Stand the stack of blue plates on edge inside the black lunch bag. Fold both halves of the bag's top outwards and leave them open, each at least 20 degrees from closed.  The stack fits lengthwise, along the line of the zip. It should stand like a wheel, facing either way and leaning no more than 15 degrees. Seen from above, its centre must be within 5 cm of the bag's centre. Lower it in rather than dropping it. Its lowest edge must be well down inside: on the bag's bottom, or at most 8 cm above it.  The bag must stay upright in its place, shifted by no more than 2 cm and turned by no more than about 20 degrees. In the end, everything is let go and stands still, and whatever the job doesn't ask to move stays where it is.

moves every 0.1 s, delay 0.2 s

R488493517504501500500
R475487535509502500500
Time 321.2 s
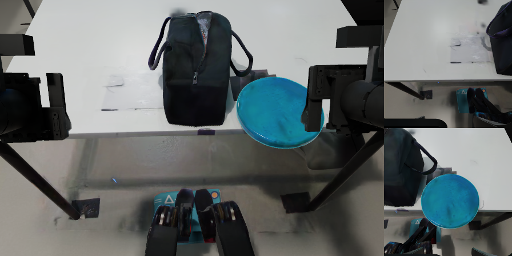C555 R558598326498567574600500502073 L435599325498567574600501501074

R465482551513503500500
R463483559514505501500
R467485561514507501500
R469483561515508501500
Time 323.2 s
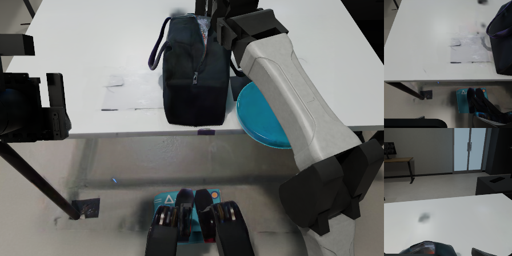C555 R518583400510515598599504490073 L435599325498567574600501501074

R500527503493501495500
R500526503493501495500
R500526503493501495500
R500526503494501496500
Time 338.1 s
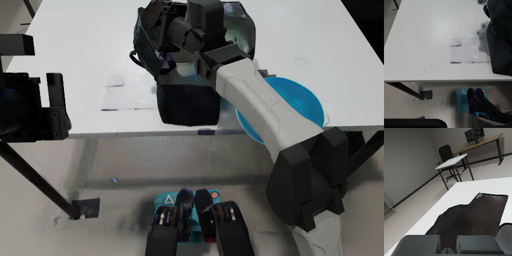C555 R474599390435513575572541556005 L435599325498567574600501501074

R575462446496516506533
R579468453496518508517
R579474455496519509529
R576477454495518510516
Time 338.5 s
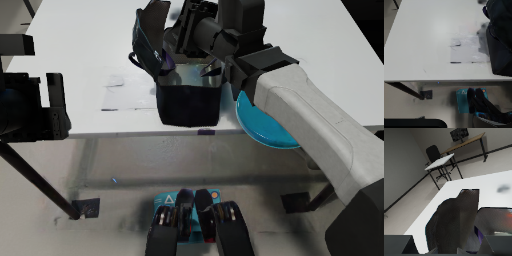C555 R495589371447518583579545541042 L435599325498567574600501501074

R572485453495516513526
R569493453494514515514
R564511456493512518509
R558522460493509522500
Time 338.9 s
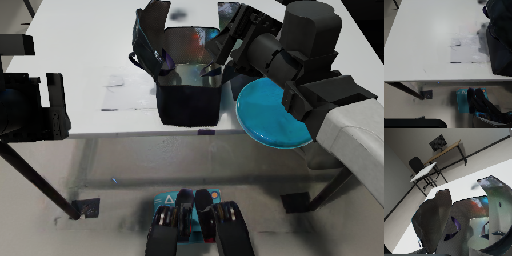C555 R519587357462519590580555522075 L435599325498567574600501501074

R551533462494506526500
R546537464495504528500
R542534465498502530500
R539529466501501531500
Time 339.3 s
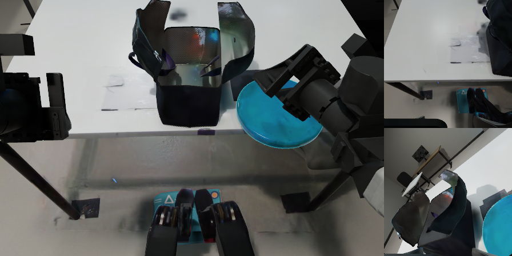C555 R541603345472524593568573502074 L435599325498567574600501501074

R539525467503501531500
R538523467503500530500
R535522469504500528500
R532524473504499527500
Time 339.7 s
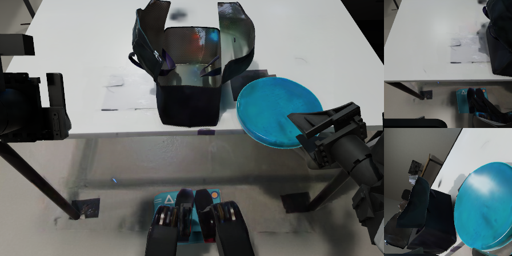C555 R559622334476522595541591489074 L435599325498567574600501501074

R522529481504497524500
R514529489506496521500
R504524499509496516500
R500520506511496513500
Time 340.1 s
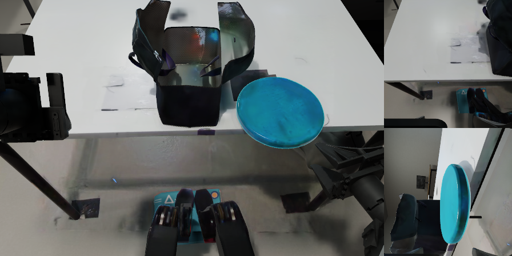C555 R571640328477520595511598482074 L435599325498567574600501501074

R499500506513497506500
R500483505514498500500
R501470505515498495500
R500474503512498495500
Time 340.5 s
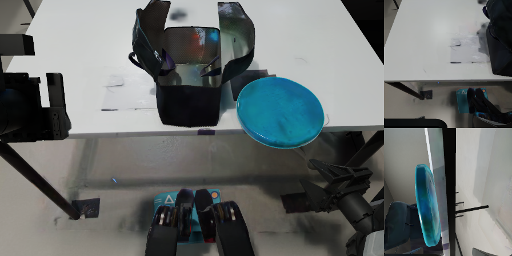C555 R570651328473516595495598482074 L435599325498567574600501501074

R500482502507498497500
R499486501505498497500
R499487501505498498500
R499488501505498498500
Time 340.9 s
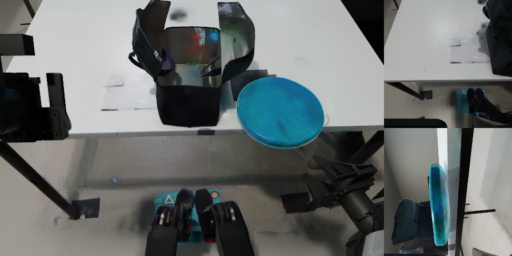C555 R571648329474511596498599488074 L435599325498567574600501501074

R499488501504498498500
R500488501504498498500
R499489501504498498500
R499489501504498498500
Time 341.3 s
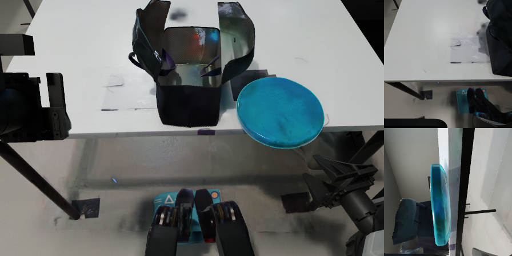C555 R571647329474511596498599488074 L435599325498567574600501501074

R500489501504498498500
R500489501504498498500
R500489501504498498500
R500489501504498498500
R500489502504499498500
R500490502504499498500
R501490502504499498500
R501490501504499498500
R500490501504499498500
R501490501504499498500
R501490501504499498500
R500490501504499498500
R501490501504500497500
R496491516504500497500
R491492530504500498500
R491493532504500498500
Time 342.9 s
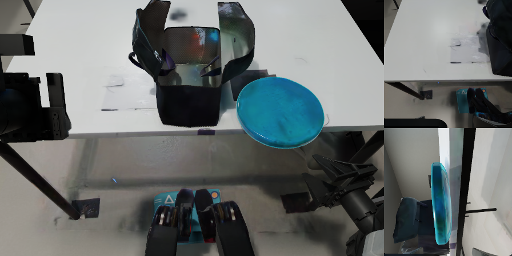C555 R570647329472510596498599489074 L435599325498567574600501501074

R492498536
R493503537499503501500
R496504533499503501500
R492506535498503502500
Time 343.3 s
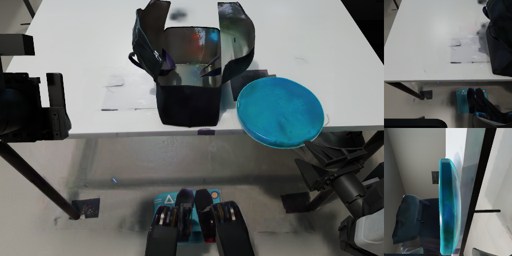C555 R567644340470505595502600495074 L435599325498567574600501501074

R492509537496503502500
R493510536496503502500
R493509532496503502500
R498510519495503502494
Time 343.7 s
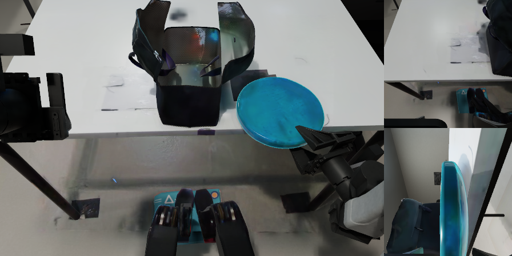C555 R563644352470503595502600498074 L435599325498567574600501501074

R501511511494503502494
R502509506495502502500
R501508504495501502500
R500507504496501502460
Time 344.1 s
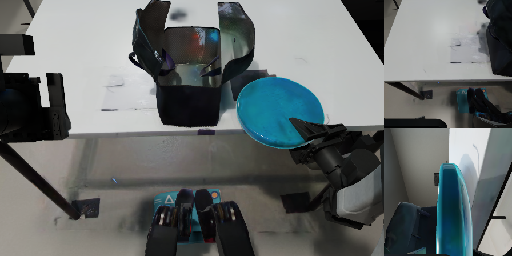C555 R563645356472503596502600497067 L435599325498567574600501501074

R499507504496501501460
R499507505496501501460
R499505505497501501462
R499505505497501501462
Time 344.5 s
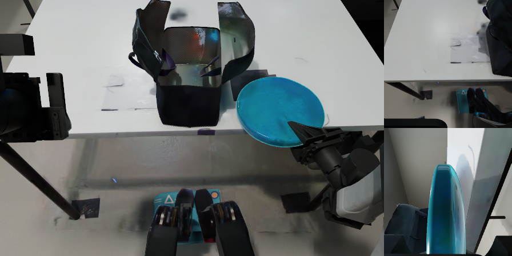C555 R563645356472504596501600496038 L435599325498567574600501501074

R499506505497501501462
R499506505497501501490
R499506505497500501490
R504491496500500498490
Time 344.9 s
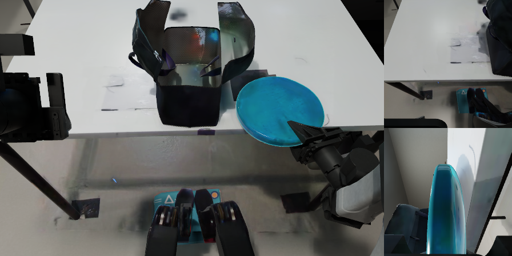C555 R563645356472504596501600496038 L435599325498567574600501501074

R509477488503500496490
R512464480506500492490
R514452476509500489490
R512442480513500485490
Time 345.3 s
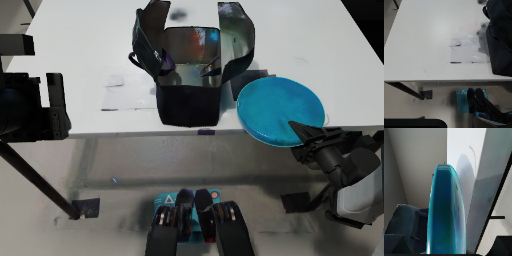C555 R564644354473506596502600494038 L435599325498567574600501501074

R507436484515499481490
R502438487515499477490
R501443489513499475490
R501449490510500474490
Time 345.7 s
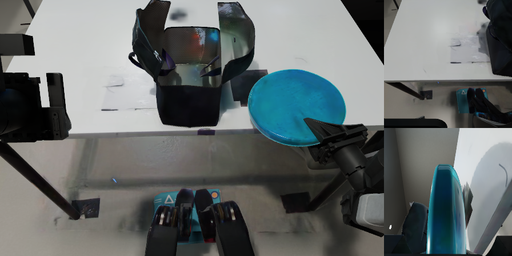C555 R568629349475501597517599503038 L435599325498567574600501501074

R503451492509502473490
R505448495510502472490
R506444496511503471490
R505442497511503471490
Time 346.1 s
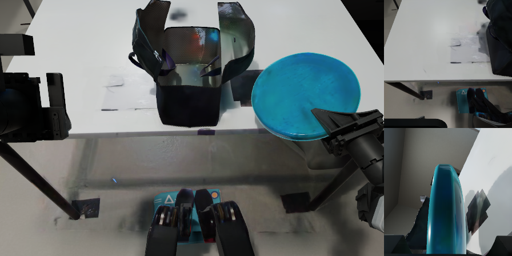C555 R568618346475502597536593508038 L435599325498567574600501501074

R503442496511504471490
R500441497511504471490
R498441498510504470490
R493440500510503470490
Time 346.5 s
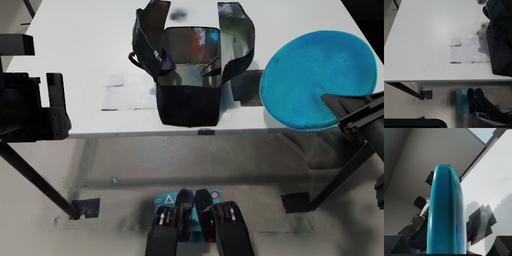C555 R569603345477502597561578513038 L435599325498567574600501501074

R491439500510503470490
R490437501510504470490
R489437500510505470490
R489435500511505469490
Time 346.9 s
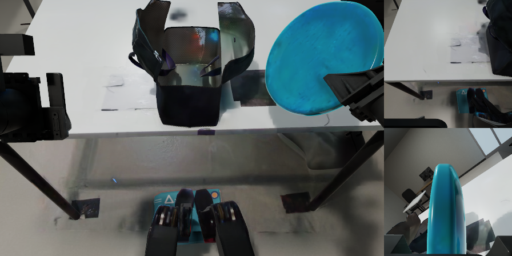C555 R566591347478504597579559515038 L435599325498567574600501501074

R490434499511505469490
R491433500511505470490
R492434501511506470490
R493438504510506470490
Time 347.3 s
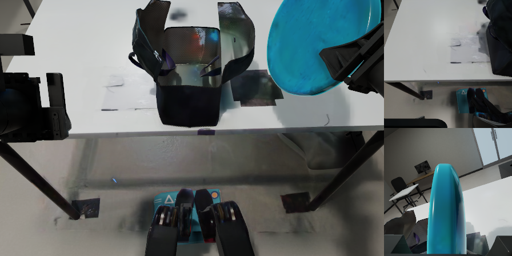C555 R560578349479506598591538517038 L435599325498567574600501501074

R494444504509506470490
R500460501507506478490
R505473497506505486490
R508482495505504492490
